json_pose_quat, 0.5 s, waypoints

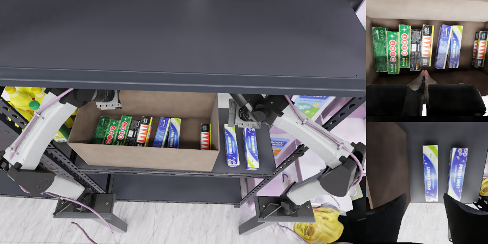R 265 -199 205, 54 4 -84, -2 -100 -6, 66. L 273 243 300, 58 -15 -80, -4 -99 16, 0. Camera -199 16 948, 53 0 -85, 1 -100 1
{"right": {"position": [0.265, -0.199, 0.205], "rotation": [0.028, -0.960, 0.019, -0.278], "gripper": 0.066}, "left": {"position": [0.273, 0.243, 0.300], "rotation": [0.084, 0.949, 0.008, 0.304], "gripper": 0.000}}

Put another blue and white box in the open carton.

{"right": {"position": [0.263, -0.207, 0.091], "rotation": [-0.002, -0.972, -0.014, -0.235]}, "left": {"rotation": [0.084, 0.949, 0.008, 0.305]}}
